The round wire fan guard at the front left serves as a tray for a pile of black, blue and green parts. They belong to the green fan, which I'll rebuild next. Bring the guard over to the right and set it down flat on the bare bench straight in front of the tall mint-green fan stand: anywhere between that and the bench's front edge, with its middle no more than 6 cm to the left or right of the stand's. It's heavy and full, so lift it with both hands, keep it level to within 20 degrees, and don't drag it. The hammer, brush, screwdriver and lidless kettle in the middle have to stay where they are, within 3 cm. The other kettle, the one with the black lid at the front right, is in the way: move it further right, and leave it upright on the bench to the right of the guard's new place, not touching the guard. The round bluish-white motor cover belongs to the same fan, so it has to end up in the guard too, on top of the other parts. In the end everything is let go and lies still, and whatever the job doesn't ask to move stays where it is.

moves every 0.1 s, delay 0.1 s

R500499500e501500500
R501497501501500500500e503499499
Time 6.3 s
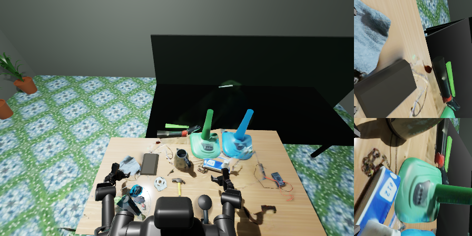C549 R582816375481559578597500523107e567779252 L392816385532559574591503458107e405774265

R501492503503501500500e506498497
R501489504504502499500e509498496
R500486504504502499500e511497495
R499483504505501499500e514496494
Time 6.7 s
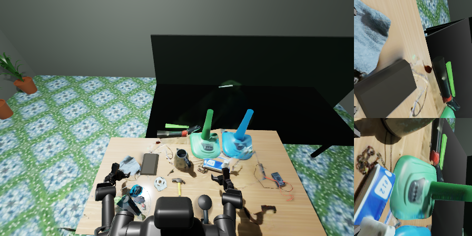C549 R582812377484555582598499520107e570778250 L392816385532559574591503458107e405774265

R498481504505502500500e516494493
R496479503505502500500e518493492
R494478502505502501500e520492492
R491479500505503502500e522490491
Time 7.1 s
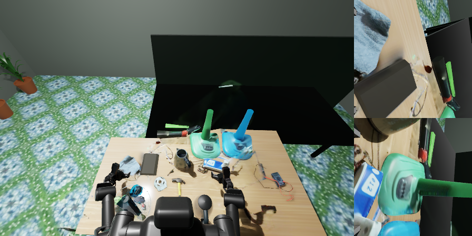C549 R581803379487548586599499516107e577775248 L392816385532559574591503458107e405774265

R489480498504503502500e523489491
R486482494502502502500e523487492
R483483492501502503500e524486492
R480486488499502504500e524484493
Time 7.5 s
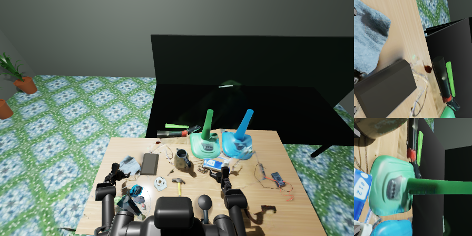C549 R576795377489544589599503511107e586770244 L392816385532559574591503458107e405774265

R479490484497502504500e524483493
R477494480495502504500e524482494
R476498475492502505500e524480495
R475502471490501504500e524479496
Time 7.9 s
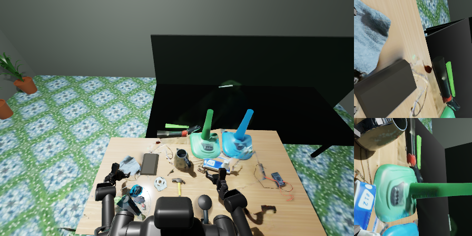C549 R565792368490552585599512505107e598762242 L392816385532559574591503458107e405774265

R476505467489501503500e523479497
R476508462487501503500e521478498
R478511457484501501500e520478500
R480512453483500500500e519478501
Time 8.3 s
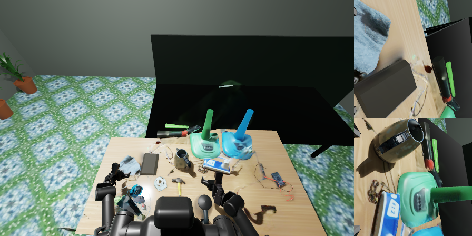C549 R557795354490566575599516499107e605754241 L392816385532559574591503458107e405774265

R482512450483499499500e518478502
R485512447482499498500e516479503
R487510447481498497500e514481504
R490508447481498496500e513482505
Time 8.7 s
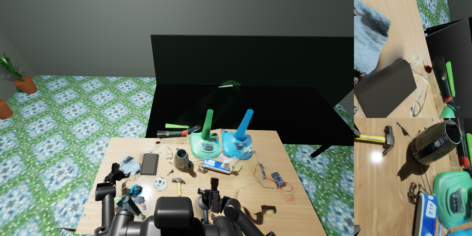C549 R551799333491584554599513496107e612745242 L392816385532559574591503458107e405774265

R494506449483497496500e512482505
R496504451484497496500e511483504
R499502455485497495500e509485505
R500500460487497495500e507488505
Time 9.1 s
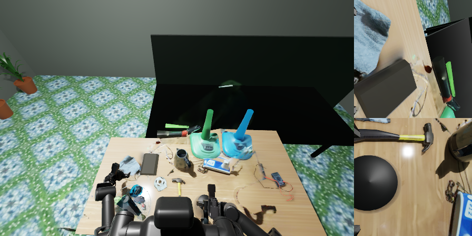C549 R549801312495595532600506497107e617739244 L392816385532559574591503458107e405774265

R501499466489497496500e506490505
R501498472491497497500e505492504
R501498480493498497500e503495504
R501499489496499498500e502498503
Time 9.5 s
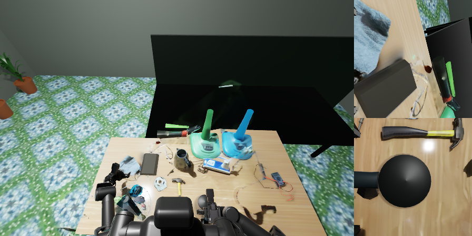C549 R550801300499598518600500501107e619735245 L392816385532559574591503458107e405774265

R500499497e501499501
hold
hold
hold
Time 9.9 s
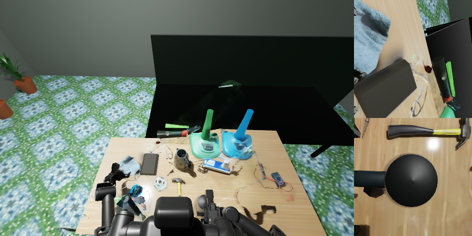C549 R550800300500598517600500501107e619735246 L392816385532559574591503458107e405774265

hold
R500509501500500500460
R499519502500501500460
R499531503500502500468
R498538503500502500487e492517500
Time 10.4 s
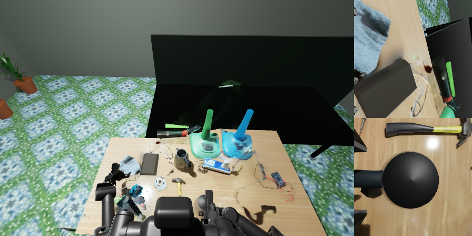C549 R550807301500598518600500500069e617739245 L392816385532559574591503458107e405774265

R498534502499502500500e493513502
R499527502499502500500
R499519502
R499513500
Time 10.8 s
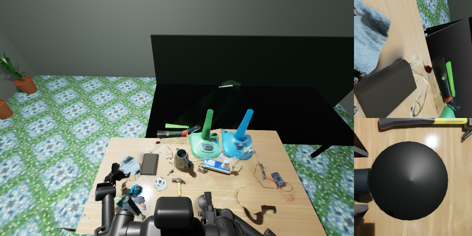C549 R549819302501598518600500497067e614744245 L392816385532559574591503458107e405774265

R500506500
R500502500
hold
hold
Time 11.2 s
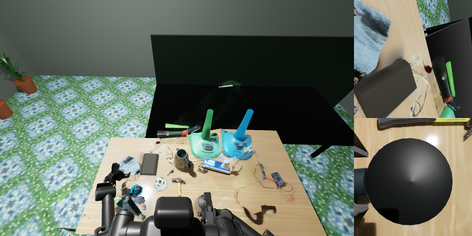C549 R549820302501598518600500497067e613745244 L392816385532559574591503458107e405774265

R500501500500500500460
R500501500500500500460
R500501500500500500460
R500500500500500500464
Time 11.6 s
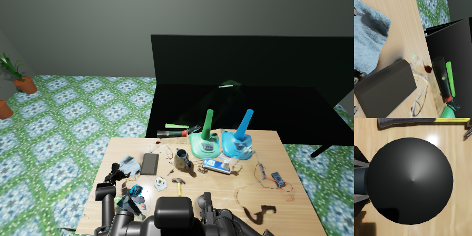C549 R549820302501598517600500497032e613745244 L392816385532559574591503458107e405774265

R500500501500500500469
R500500501500500500468
R500500500500500500468
R500492500
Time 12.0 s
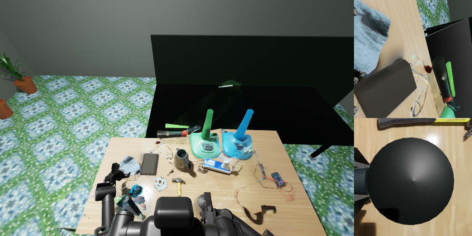C549 R549820302501598517600500497032e614745245 L392816385532559574591503458107e405774265

R500484500
R499479501
R499478503
R499486502e507489507
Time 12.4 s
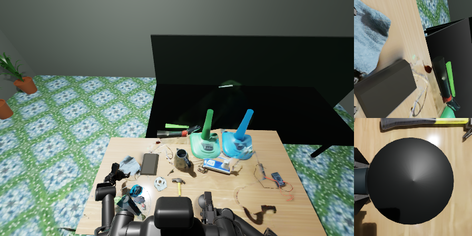C549 R549814301501599516600500497032e615742246 L392816385532559574591503458107e405774265

R499493502e505493506
R499497502
R498497502
R498497502
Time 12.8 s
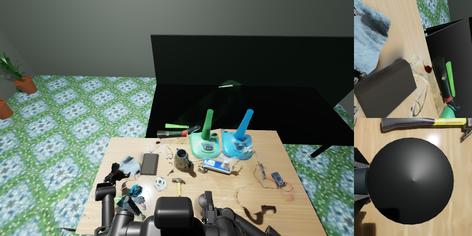C549 R549813301501599517600500497032e617740247 L392816385532559574591503458107e405774265

R498497502
R499498501
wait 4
R511500499
R522500497
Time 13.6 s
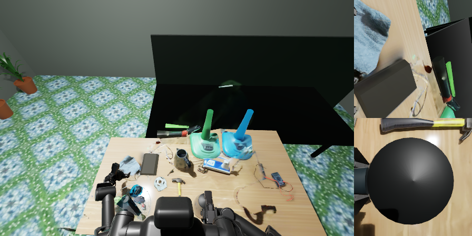C549 R550812301499598517600501497032e618736246 L392816385532559574591503458107e405774265

R542500492
R555500488
R567501484e489474435
R581502482e478482424
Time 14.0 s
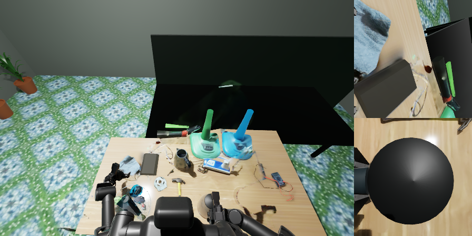C549 R564812299496598518600504500032e620722239 L392816385532559574591503458107e405774265

R589501483499504496490e477483437
R580499486499504497490
R569498488
R570499488
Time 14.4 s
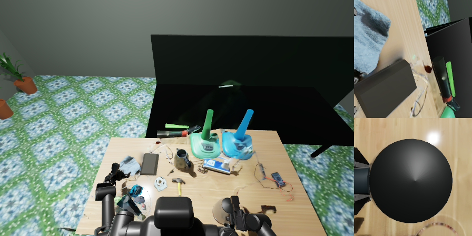C549 R596812293499598517600502499032e613716219 L392816385532559574591503458107e405774265

R570499488
R568499487
R568499486
R568499486
